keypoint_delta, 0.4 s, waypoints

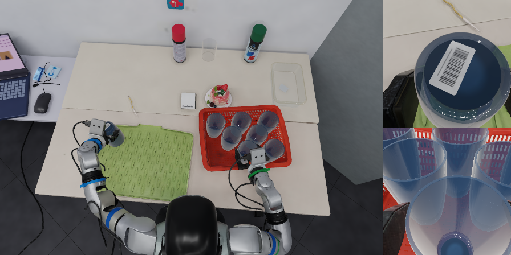R 219 897 294, -19 38 91, 98 1 20, 81. L -328 916 383, 19 59 78, 97 -1 -24, 64. Camera 1015, 0 92 39, 100 0 0

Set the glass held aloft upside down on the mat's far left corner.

R500500500520499504478498496 L501504500516503494481504501
